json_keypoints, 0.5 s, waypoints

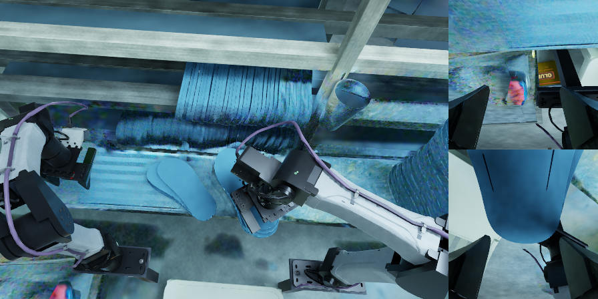R 106 -110 193, 13 10 -99, 56 -83 -1, 85. L 186 441 122, 5 0 -100, -4 -100 0, 87. Camera -93 1 858, 50 1 -87, 7 -100 3
{"right": {"points": [90.3, -121.6, 311.6, 76.8, -66.1, 193.7, 135.7, -153.5, 192.9]}, "left": {"points": [180.0, 441.8, 241.9, 183.4, 388.2, 122.0, 188.0, 494.7, 122.0]}}

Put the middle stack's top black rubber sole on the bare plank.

{"right": {"points": [97.7, -116.0, 300.8, 83.2, -60.2, 183.0, 143.9, -147.4, 182.1]}, "left": {"points": [180.9, 441.3, 241.4, 184.1, 387.8, 121.4, 188.9, 494.5, 121.5]}}
